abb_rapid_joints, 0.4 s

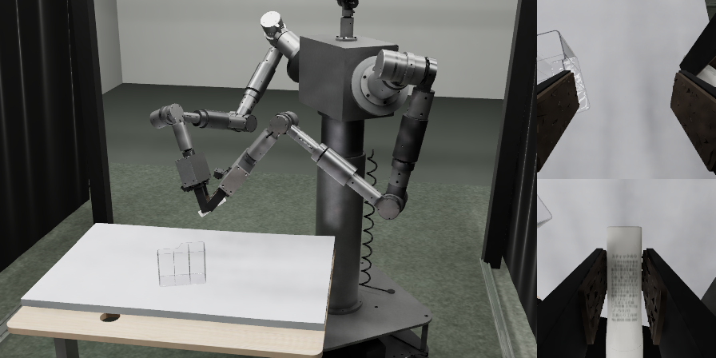R joints 148 -119 -75 -59 18 104 63, 499 32 137, -18 36 -92, -55 -81 -21, 21. L joints 73 115 -63 -114 4 85 -13, 506 130 195, 52 -35 -78, -54 -84 2, 59. Torso joints 114. Base. Camera 1017 1715 866, -37 -86 -34, -92 39 0
T_ROB_R: MoveAbsJ [147.5,-118.6,-75.4,-58.8,18.3,104.5,62.8], vmax, fine, tool0;
T_ROB_R: g_MoveTo 20.9;
T_ROB_L: MoveAbsJ [73.3,114.6,-62.7,-113.6,3.9,84.9,-13.5], vmax, fine, tool0;
T_ROB_L: g_MoveTo 59.5;
Set_torso [114.0];
Set_base [0.0,0.0,0.0];

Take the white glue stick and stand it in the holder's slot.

T_ROB_R: MoveAbsJ [145.1,-118.9,-72.0,-62.4,19.3,106.3,75.3], vmax, fine, tool0;
T_ROB_R: g_MoveTo 14.0;
T_ROB_L: MoveAbsJ [79.6,113.2,-53.6,-121.6,3.2,80.9,-8.6], vmax, fine, tool0;
T_ROB_L: g_MoveTo 48.2;
Set_base [-0.1,-0.1,0.0];
